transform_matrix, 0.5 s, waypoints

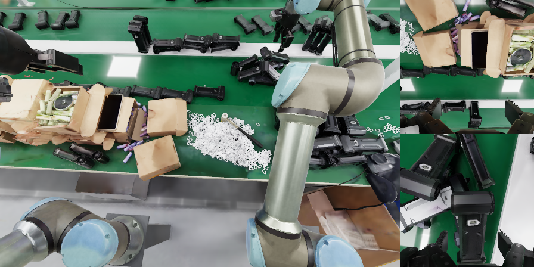R 868 -305 116, -3 4 -100, 98 20 -2, 71. L 377 364 441, 51 0 -86, 1 100 1, 87. Camera 69 7 766, 43 6 -90, 6 -100 -3
right matrix: -0.196 0.980 -0.026 0.868 0.980 0.197 0.035 -0.305 0.040 -0.019 -0.999 0.116; gripper: 0.071
left matrix: -0.859 0.008 0.511 0.377 0.011 1.000 0.002 0.364 -0.511 0.008 -0.859 0.441; gripper: 0.087

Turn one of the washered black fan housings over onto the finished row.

right matrix: -0.196 0.980 -0.031 0.867 0.980 0.197 0.035 -0.299 0.040 -0.023 -0.999 0.049; gripper: 0.072
